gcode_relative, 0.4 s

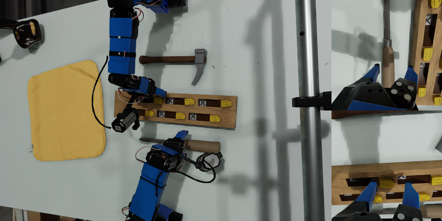R 21 -53 77, 1 13 -99, -100 9 0, 41. L -67 93 70, 1 3 -100, -5 -100 -4, 52. Camera -273 -21 699, 38 2 -93, -92 -3 -38

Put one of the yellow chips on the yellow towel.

T1 G91 G1 X4.4 Y17.5 Z-11.7 A-2.4 B0.2 C0.1 S42.1
T2 G91 G1 X0.0 Y0.0 Z0.0 A0.0 B0.0 C0.0 S52.0
